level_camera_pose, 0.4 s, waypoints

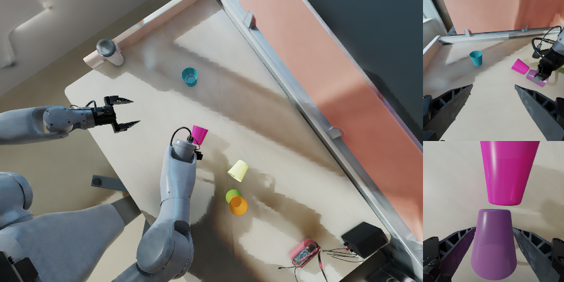R -105 961 24, 2 100 6, 95 0 -31, 63. L -315 813 182, 75 60 28, 35 0 -94, 83. Camera 997, 0 100 8, 100 0 0
R474740256502600506595500469063 L421703295575560528535500406083

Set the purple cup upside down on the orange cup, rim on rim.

R476728251505599515595500469056
